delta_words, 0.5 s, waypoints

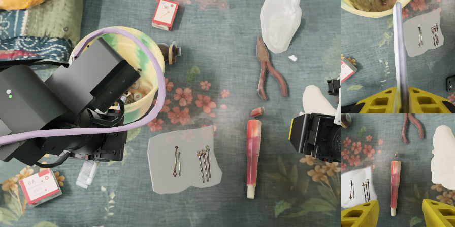R 277 660 225, -19 85 49, 98 22 0, 45. L -55 618 188, 22 96 17, 97 -21 -13, 10. Camera 850, 6 93 35, 100 -7 0

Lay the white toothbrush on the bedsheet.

R left 2 down 1 near 2 tipnear 1 tipleft 1 open 1 L left 1 down 42 near 40 tipaway 12 ccw 11 close 6
